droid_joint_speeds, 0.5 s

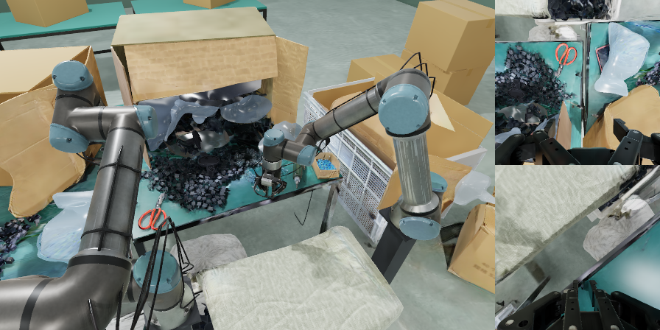R joints 132 -66 112 -136 -90 81, 318 -14 18, 0 0 -100, 63 77 0, 20. L joints 73 -126 113 -104 -81 -15, 378 538 425, 48 1 -88, 0 100 1, 87. Camera -512 412 1005, 70 -27 -66, -36 -93 0

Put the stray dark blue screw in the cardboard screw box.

[0.00, 0.02, 0.00, -0.02, 0.00, 0.00, 0.77, 0.00, 0.00, 0.00, 0.00, 0.00, 0.00, 0.01]
